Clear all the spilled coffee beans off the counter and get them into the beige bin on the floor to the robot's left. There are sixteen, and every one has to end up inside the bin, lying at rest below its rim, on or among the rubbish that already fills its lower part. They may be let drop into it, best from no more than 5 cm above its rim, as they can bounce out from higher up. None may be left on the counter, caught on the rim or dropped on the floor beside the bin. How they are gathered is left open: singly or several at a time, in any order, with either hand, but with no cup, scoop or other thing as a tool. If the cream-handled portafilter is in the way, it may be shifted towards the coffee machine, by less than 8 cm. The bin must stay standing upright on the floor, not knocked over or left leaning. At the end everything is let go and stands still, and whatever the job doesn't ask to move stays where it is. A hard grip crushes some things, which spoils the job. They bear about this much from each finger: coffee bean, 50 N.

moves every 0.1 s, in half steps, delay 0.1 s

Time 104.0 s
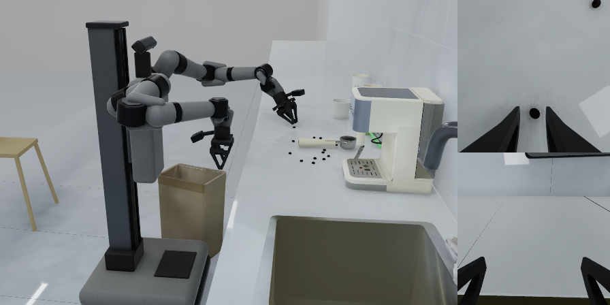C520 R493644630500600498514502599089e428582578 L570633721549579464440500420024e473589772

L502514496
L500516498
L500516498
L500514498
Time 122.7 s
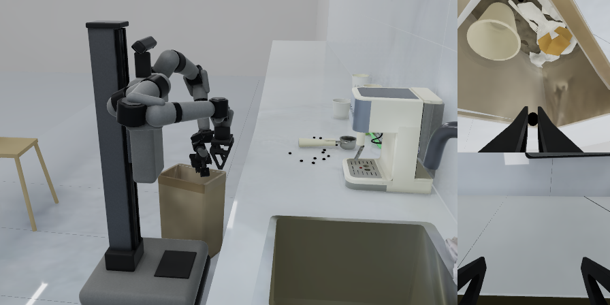C520 R493644630500600498514502599089e428582578 L460713778479588543406493468009e460592777

L504502502
L504502502
L506500501
hold
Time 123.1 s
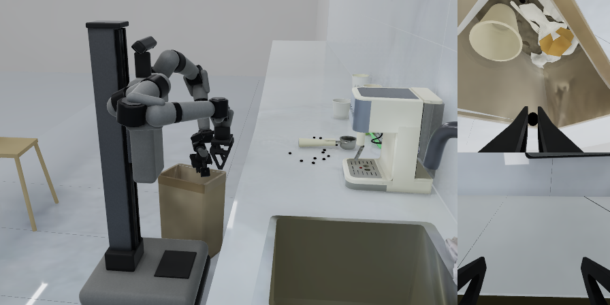C520 R493644630500600498514502599089e428582578 L461713778479588543405493468009e460592777

hold
hold
hold
L500460500500500500516
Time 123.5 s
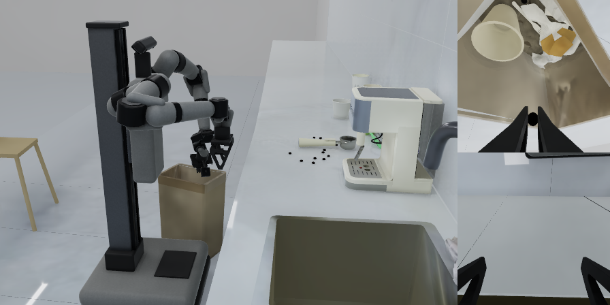C520 R493644630500600498514502599089e428582578 L461713778480588543405494468009e460591777

L500420500500500500516
L523404471490498497512
L547412447481498492500
L561416427475498489500
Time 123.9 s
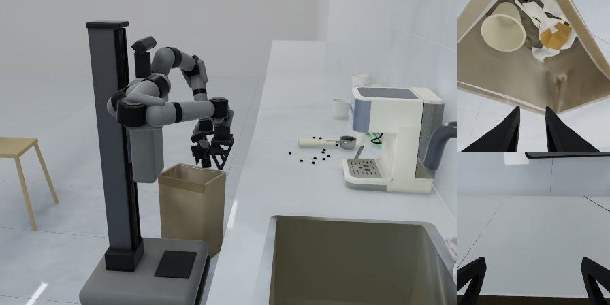C520 R493644630500600498514502599089e428582578 L464700775481590539405494469023e456580778

L558418422473498489500
L553418428475498491500
L555420426475498491500
L558418424475498489500
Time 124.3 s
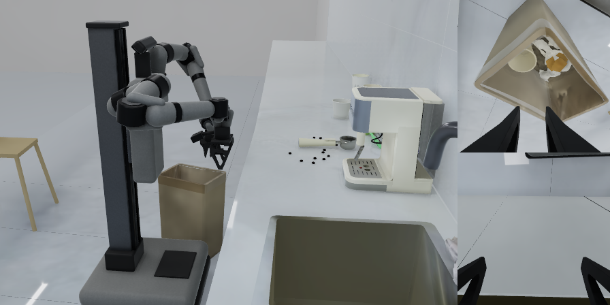C520 R493644630500600498514502599089e428582578 L476685760488597522405495469023e450567778

L558418424473498489500
L550418422473498493500
L550418424473500493500
L552420420473500491500
